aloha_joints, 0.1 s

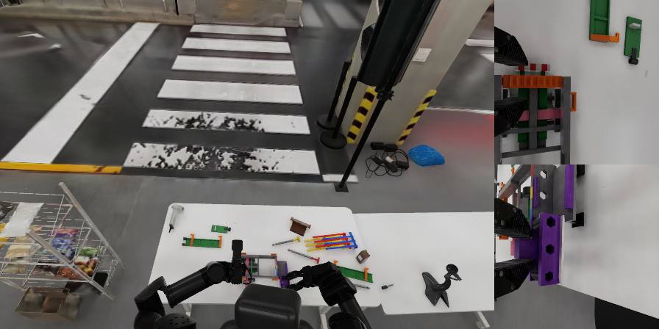R joints 5 -35 9 -103 -168 -9 -76, 335 -177 102, 2 69 -72, -100 3 0, 26. L joints -36 37 -64 -110 105 26 77, 408 77 116, 44 -1 -90, -3 -100 0, 41. Camera -95 78 1398, 69 -4 -72, -2 -100 3
[-0.622, 0.651, -1.117, -1.926, 1.835, 0.461, 1.352, 0.40, 0.089, -0.608, 0.150, -1.806, -2.933, -0.152, -1.335, 0.25]

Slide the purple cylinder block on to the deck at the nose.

[-0.622, 0.651, -1.117, -1.926, 1.835, 0.461, 1.352, 0.40, 0.088, -0.585, 0.140, -1.785, -2.921, -0.132, -1.341, 0.00]
